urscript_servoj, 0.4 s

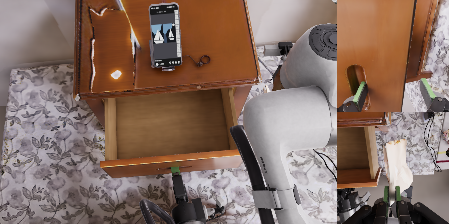R joints -11 -20 16 -96 5 78 3, 418 -238 570, 3 -1 -100, 6 -100 1, 9. L joints -3 -43 -66 -157 57 140 -34, 333 2 300, 94 19 -28, -26 -8 -96, 86. Camera 147 -17 1348, 34 4 -94, -1 -100 -4
servoj([-0.1929, -0.3502, 0.2787, -1.6745, 0.0882, 1.3672, 0.0562]) # right
rq_move(228) # right
servoj([-0.0469, -0.7553, -1.1578, -2.7371, 1.0003, 2.4407, -0.5889]) # left
rq_move(0) # left

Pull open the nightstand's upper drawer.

servoj([-0.1617, -0.3110, 0.3600, -1.6136, 0.1054, 1.3240, 0.1924]) # right
rq_move(254) # right
servoj([-0.2312, -0.7390, -1.1259, -2.7957, 0.8643, 2.3806, -0.5314]) # left
